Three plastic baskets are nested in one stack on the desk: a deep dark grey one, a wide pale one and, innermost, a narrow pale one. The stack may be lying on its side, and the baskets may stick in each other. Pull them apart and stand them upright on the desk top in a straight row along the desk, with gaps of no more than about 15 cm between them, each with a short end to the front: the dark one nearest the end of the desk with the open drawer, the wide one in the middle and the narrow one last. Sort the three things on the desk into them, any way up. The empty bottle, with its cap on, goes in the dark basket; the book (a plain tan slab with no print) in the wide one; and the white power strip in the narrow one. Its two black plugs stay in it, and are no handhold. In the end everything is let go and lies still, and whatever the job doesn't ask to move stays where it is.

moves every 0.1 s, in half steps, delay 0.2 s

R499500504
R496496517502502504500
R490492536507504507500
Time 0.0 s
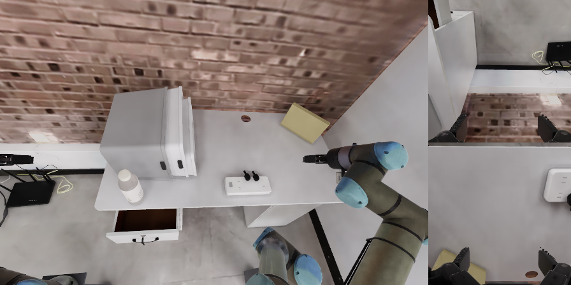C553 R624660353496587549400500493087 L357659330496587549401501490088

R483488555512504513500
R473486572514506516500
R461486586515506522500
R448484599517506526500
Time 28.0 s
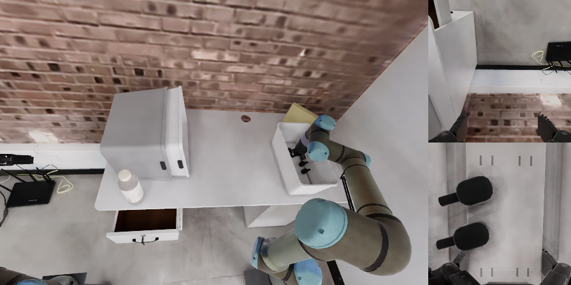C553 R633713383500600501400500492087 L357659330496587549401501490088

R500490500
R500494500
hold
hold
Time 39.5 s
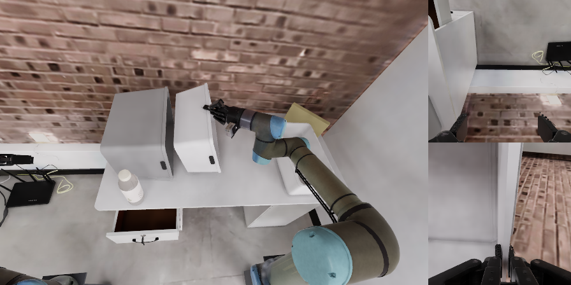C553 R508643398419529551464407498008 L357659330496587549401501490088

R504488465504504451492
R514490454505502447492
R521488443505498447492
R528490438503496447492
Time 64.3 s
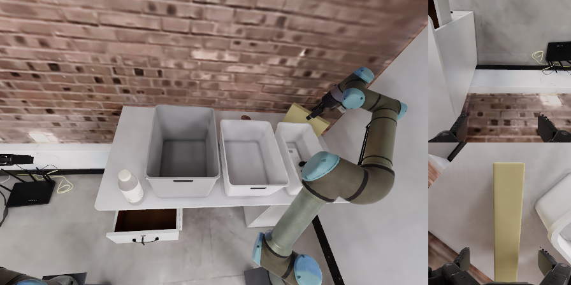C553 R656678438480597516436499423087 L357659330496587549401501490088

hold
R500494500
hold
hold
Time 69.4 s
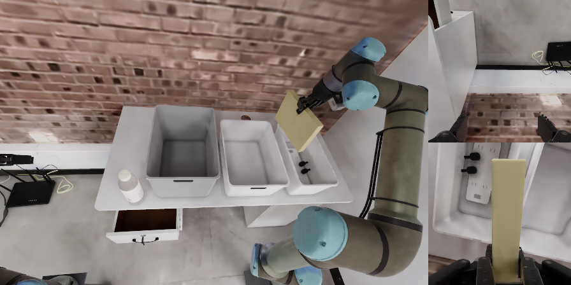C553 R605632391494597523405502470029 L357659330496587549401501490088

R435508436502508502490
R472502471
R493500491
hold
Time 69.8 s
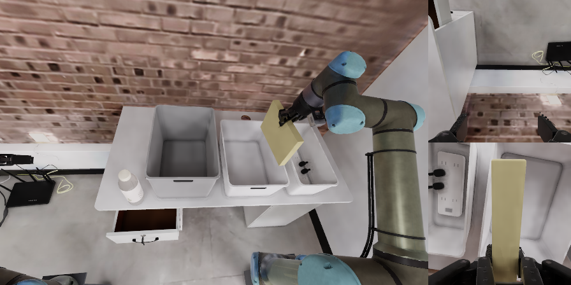C553 R586634376495597525403501477029 L357659330496587549401501490088

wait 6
R492518503500502500490
R469562510500506500490
R439622512500514500490
R416668503500518502490
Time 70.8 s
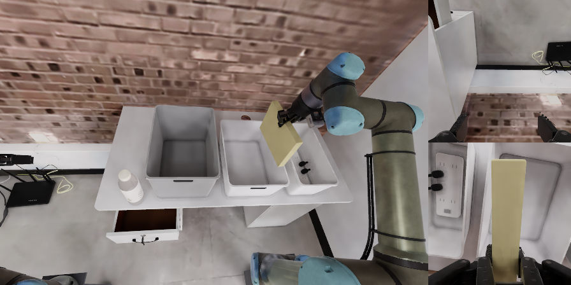C553 R585636375495597525403501478029 L357659330496587549401501490088

R410684487500520502490
R420666474500518502490
R446616475500512500490
R476554485
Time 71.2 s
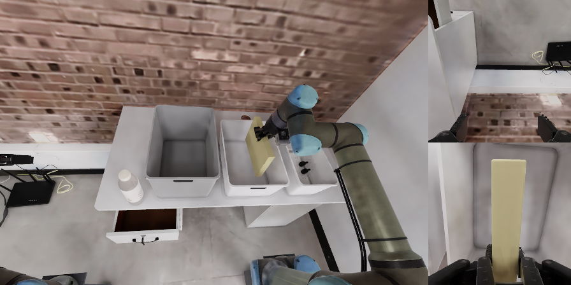C553 R571664375497597526401500488029 L357659330496587549401501490088

R496512497
hold
hold
hold
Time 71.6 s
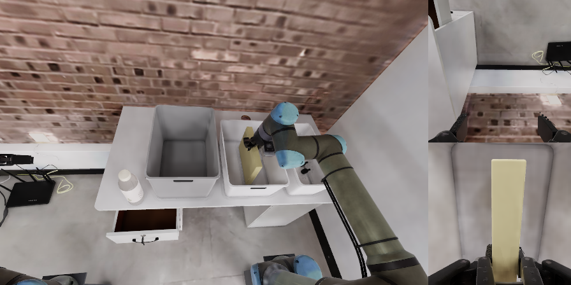C553 R566675373498597526400500492029 L357659330496587549401501490088

R500504500
R500508500
R500510502
R500512500
R500508500500500500540
R500506500500500500540
R500500500500500500540
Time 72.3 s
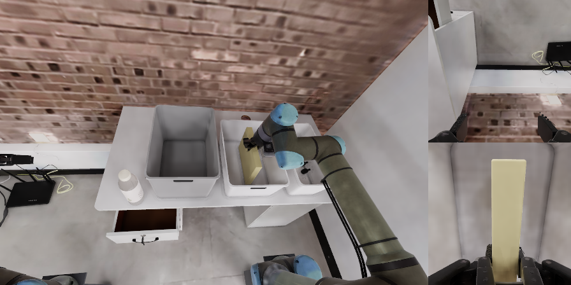C553 R566677373498597526400500492029 L357659330496587549401501490088

R500500500500500500540
R500490500498500500536
R500478500498500500524
R500468500498500500512
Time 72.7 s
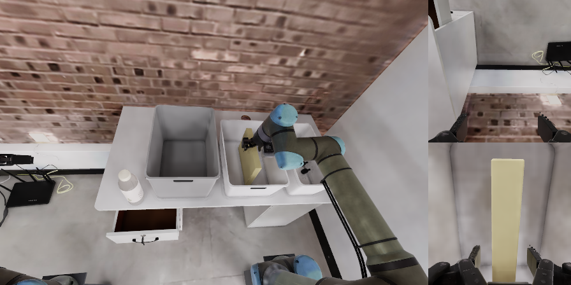C553 R566677373498596526400500492069 L357659330496587549401501490088

R500470500
R500470500
R500472500
R500470500
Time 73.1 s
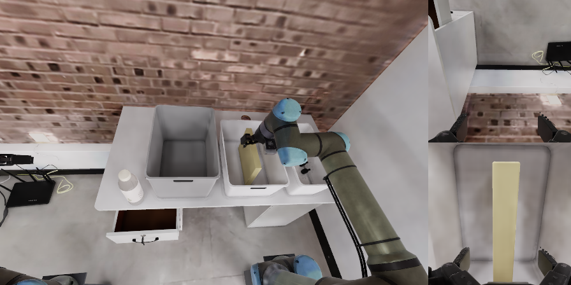C553 R566671373498597526400500492087 L357659330496587549401501490088

R500472500
R500484500
hold
R500504502
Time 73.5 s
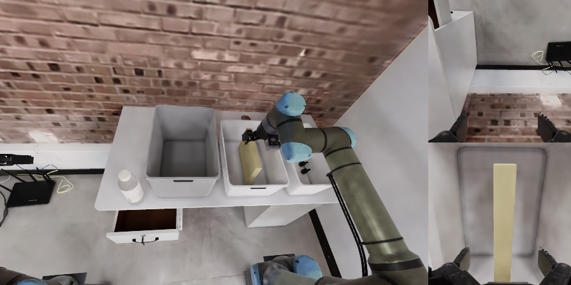C553 R566665373498597526400500492087 L357659330496587549401501490088

R500504502
hold
hold
hold
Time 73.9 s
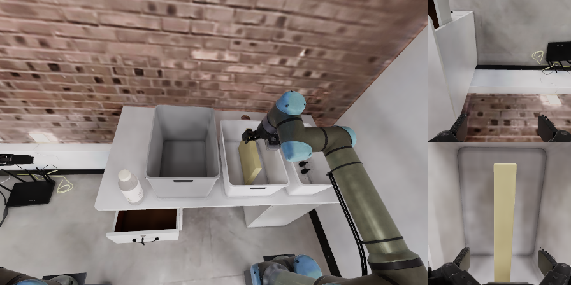C553 R566665373498597526400500492087 L357659330496587549401501490088

R518470484
R559406442
R594350397
R583360394
R542426438
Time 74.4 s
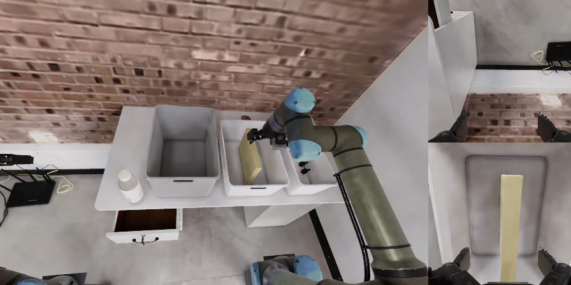C553 R572656367498597525400500492087 L357659330496587549401501490088

R510480481
hold
hold
hold
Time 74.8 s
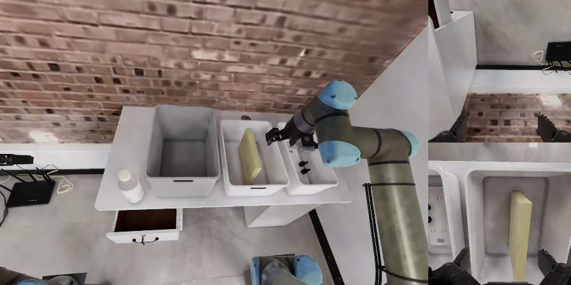C553 R580643356498597525400500492087 L357659330496587549401501490088

L523498507502510500500
L586492523503536496500
L674484536509572493500
L752474530515604488500
L796462500523622487500
L803456461526628485500
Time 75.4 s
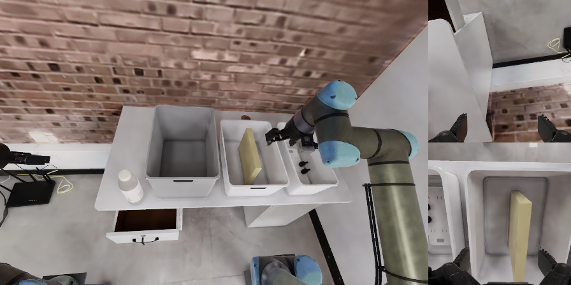C553 R580643356498597525400500492087 L376657334512585551402504518088

L779452428528620484500
L719458417524600485500
L641472433517566490500
L562488466507530495500
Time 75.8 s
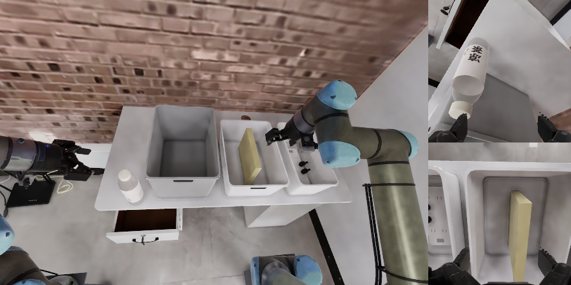C553 R580643356498597525400500492087 L422650329552576540436504576088

L517498490502508500500
hold
hold
hold
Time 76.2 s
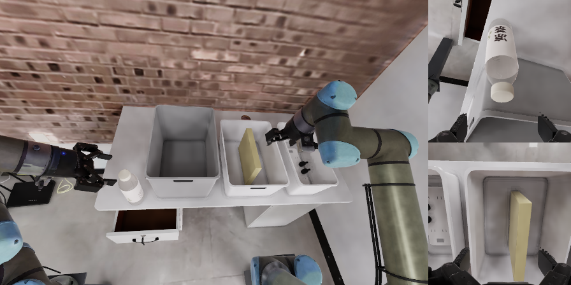C553 R580643356498597525400500492087 L440647321565571528460500592088

hold
L513528508
L535584520
L543610521
L528576513
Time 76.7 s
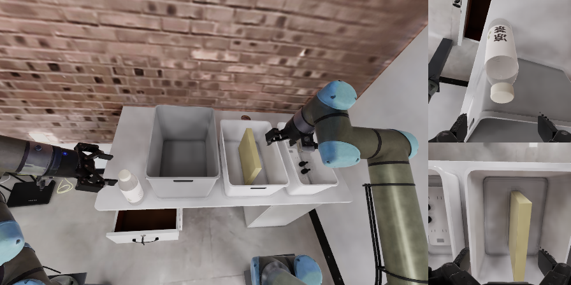C553 R580643356498597525400500492087 L441649322565571528460500592088

L508522503
hold
hold
hold
